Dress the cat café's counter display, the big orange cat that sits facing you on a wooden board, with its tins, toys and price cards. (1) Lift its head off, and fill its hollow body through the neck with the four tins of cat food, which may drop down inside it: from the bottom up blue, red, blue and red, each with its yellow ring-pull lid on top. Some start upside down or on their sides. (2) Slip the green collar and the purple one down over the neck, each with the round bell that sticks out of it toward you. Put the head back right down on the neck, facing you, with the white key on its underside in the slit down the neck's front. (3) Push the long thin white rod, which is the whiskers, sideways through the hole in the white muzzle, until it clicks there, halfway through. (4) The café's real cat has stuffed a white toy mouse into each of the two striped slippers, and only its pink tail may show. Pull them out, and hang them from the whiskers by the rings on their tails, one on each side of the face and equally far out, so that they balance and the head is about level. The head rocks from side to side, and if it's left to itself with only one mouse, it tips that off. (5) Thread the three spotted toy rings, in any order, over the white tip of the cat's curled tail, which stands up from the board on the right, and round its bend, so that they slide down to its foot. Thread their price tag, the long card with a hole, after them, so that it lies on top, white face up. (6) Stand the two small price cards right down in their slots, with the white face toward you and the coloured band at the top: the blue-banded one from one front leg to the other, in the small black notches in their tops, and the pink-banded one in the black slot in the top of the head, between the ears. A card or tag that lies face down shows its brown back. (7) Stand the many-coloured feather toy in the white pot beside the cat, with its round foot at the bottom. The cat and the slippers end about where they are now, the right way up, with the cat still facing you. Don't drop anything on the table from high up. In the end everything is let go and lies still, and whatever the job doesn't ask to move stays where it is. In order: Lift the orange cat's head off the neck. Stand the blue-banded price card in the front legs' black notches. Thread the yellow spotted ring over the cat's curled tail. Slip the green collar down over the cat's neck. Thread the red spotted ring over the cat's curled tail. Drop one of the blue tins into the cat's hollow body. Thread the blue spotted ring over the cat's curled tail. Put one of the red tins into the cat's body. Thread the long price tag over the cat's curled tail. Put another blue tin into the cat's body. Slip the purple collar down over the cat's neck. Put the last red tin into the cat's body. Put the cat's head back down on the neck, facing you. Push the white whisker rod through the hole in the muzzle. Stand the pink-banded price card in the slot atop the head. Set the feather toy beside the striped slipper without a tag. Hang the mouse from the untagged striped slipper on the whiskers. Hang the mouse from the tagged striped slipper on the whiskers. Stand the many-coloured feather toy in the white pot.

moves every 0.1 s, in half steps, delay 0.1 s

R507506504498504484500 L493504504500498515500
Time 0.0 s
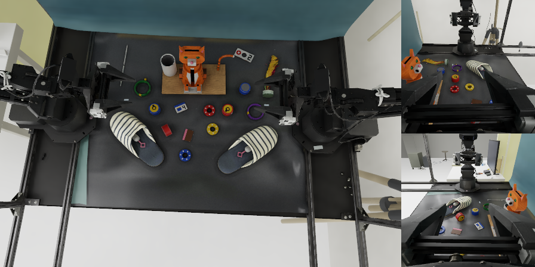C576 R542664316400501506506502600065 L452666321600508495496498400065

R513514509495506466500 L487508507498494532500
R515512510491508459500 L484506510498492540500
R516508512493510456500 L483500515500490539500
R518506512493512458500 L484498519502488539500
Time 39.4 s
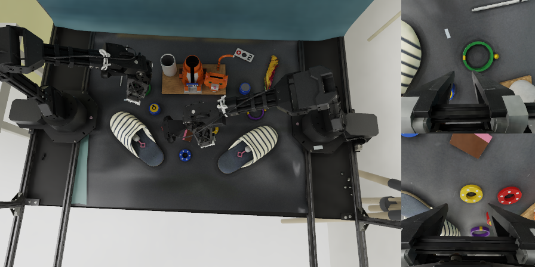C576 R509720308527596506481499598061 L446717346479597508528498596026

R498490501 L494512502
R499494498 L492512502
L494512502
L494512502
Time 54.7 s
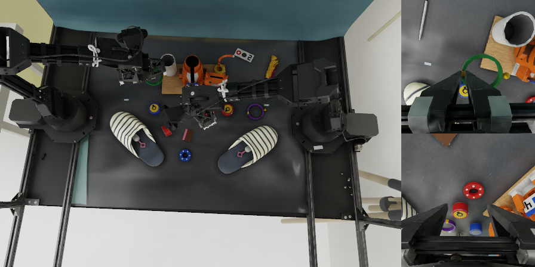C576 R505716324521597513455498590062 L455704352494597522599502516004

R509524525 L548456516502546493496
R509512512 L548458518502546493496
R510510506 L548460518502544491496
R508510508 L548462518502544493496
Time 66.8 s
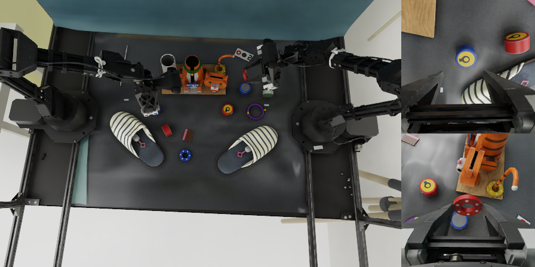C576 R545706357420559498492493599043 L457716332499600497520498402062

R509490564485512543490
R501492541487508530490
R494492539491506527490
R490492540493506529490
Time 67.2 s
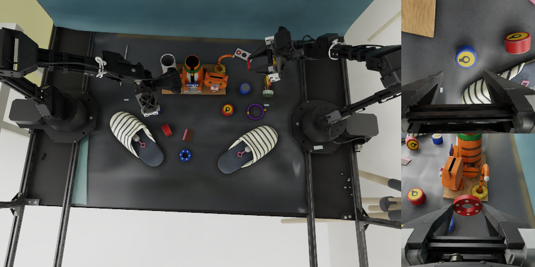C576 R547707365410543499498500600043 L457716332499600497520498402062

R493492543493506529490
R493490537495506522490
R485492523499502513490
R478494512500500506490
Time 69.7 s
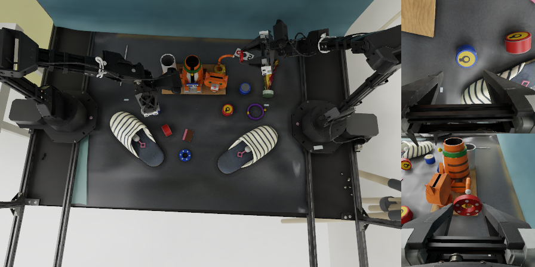C576 R540706372405530501502503600043 L457716332499600497520498402062

R459500501
R459500501
R461494502499502488490
R464486503500502477490
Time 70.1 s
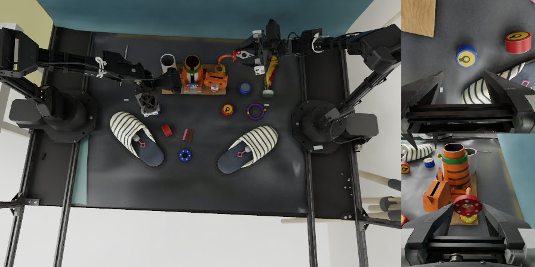C576 R533706372405532500501503600043 L457716332499600497520498402062

R470484504503500466490
R474488505506500459490
R478494504507500457490
R479496506509500456490
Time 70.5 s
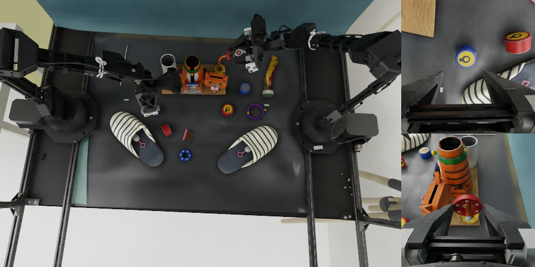C576 R528705372417556499503505600043 L457716332499600497520498402062

R481502507509498454490
R484510508507498455490
R486508510508498459490 L501522496
R489508511509498464490 L502538491
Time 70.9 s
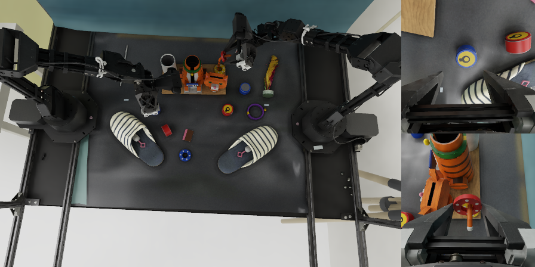C576 R525706371433574499504505600043 L457717332498600497520498402062

R490506511509498471490 L506544492
R492502510507498481490 L504532493
R494502510507498486490 L503528495
R495502512505500486490 L501524498
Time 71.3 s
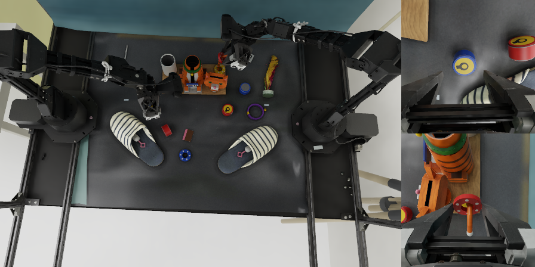C576 R524707372446584499503503600043 L458724331498600497520498402062

R494500510505500486490 L502522499
R494498510505500488490 L500520500
R494500510504500491490 L500518500
R492498510504500491490 L499518498
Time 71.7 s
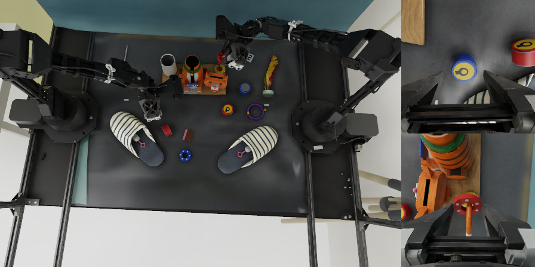C576 R523708372453588499503502600043 L458727331498600497520498402062

R494500508504500491490 L499518498
R494496510505500495490 L500514500
R494494510 L500508500
R494494510
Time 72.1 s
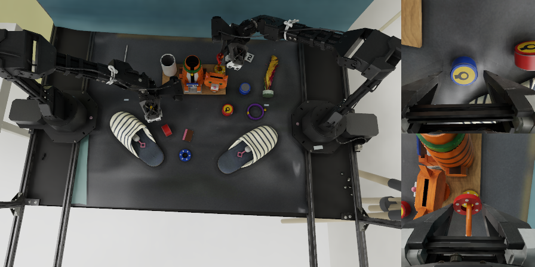C576 R523708372457590499502502600043 L458729331498600497520498402062

R494494510
R494494508
R496494507
R497496505
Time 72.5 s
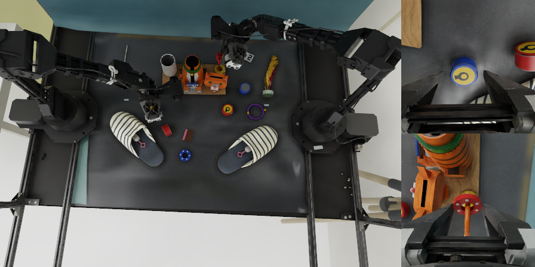C576 R522708372456590500503501600043 L458729331498600497520498402062

hold
hold
hold
hold
R500498500500500500516
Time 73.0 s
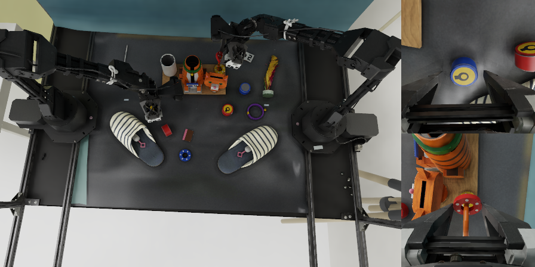C576 R522707373456590501503501600043 L458729331499600497521498402062

R500498500500500500516
R500498500500500500511
hold
hold
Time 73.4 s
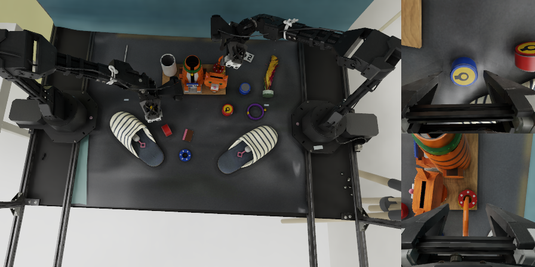C576 R522707373456590501503501600057 L458729331499600497521498402062

hold
R513472503502500499500
R526444504502502501500
R524440506
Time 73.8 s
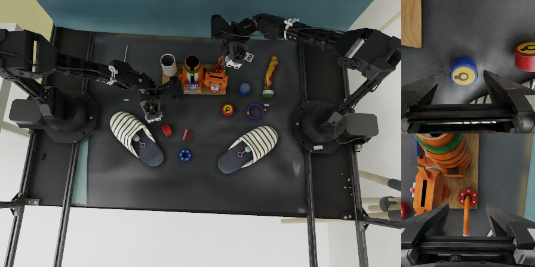C576 R523704372457590500502501600057 L458729331499600497521498402062

R517448485506494498500
R508454459508486492500
R500452438509478487500
R495466450506482490500
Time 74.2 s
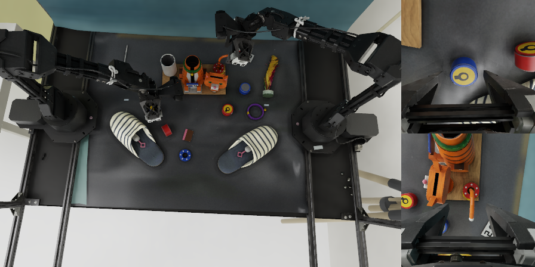C576 R525696367460592501496497600057 L458729331499600497521498402062

R488484447506484490500
R485494442507484488500
R478496425509478485500
R483496444506482490500
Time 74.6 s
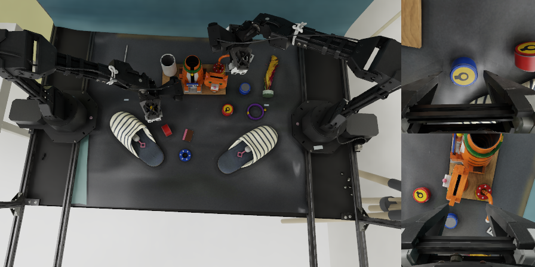C576 R522694355468595500483494598057 L458729331499600497521498402062

R482502447506482490500
R481506445507484488500
R473510429509480485500
R479512444507484488500
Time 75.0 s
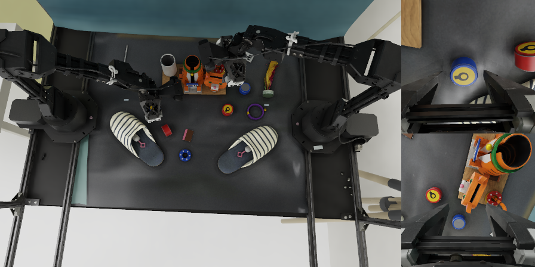C576 R518694344474597501473492596057 L458729331499600497521498402062

R479514445507482486500
R477512444507482486500
R471514431508480483500
R479512445505484488500
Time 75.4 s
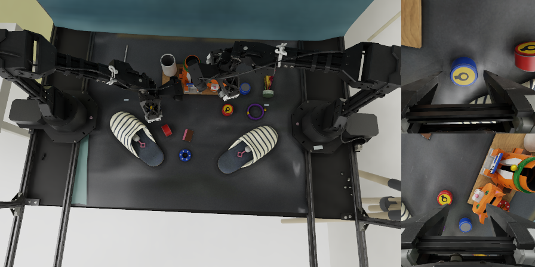C576 R514695334481598503462490592057 L458729331499600497521498402062

R480514447507484488500
R475514447509482487500
R471518431508478483500
R479514445505484488500
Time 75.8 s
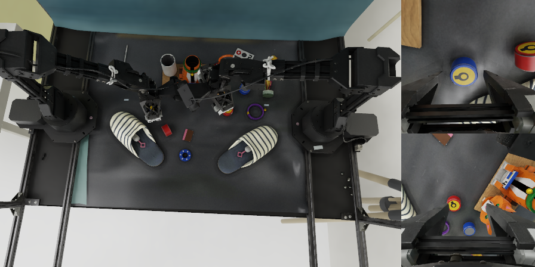C576 R510696325487599505453490588057 L458729331499600497521498402062

R480514449507486488505
R475514447509484487505
R470518433509478485500
R477512446505484488500
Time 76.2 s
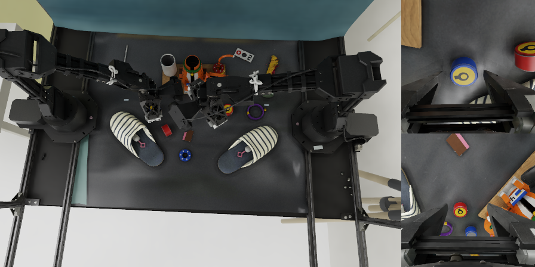C576 R505698315494600508444490582062 L458729331499600497521498402062

R478512448507484488500 L500500500502500499466
R475516445509482487500 L500500500502500499466
R470520435509480485500 L500500500500502500480
R480514447506484490500 L500500500500500500488
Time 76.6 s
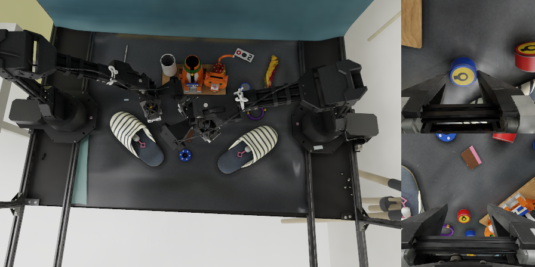C576 R500701303501599512434492575062 L458729331499600498520498402041

R478514450508482490500 L505472505499500498488
R472516448509480487500 L513446509501498496488
R469520438508478483500 L522424513500498494490
R480514449505482488500 L522440513500498494490
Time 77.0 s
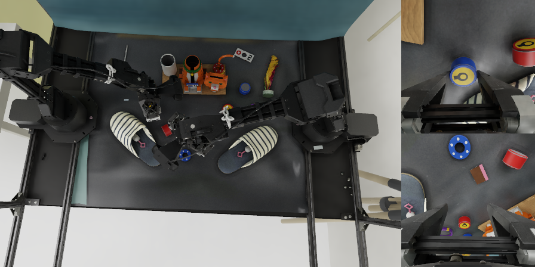C576 R495704295506599516427494568062 L458724331498600498520498402041

R479518452507482488500 L529442525
R471524452509480487500 L538436535501498498490
R466530443510478485500 L547426543
R478520456508484490500 L534446534
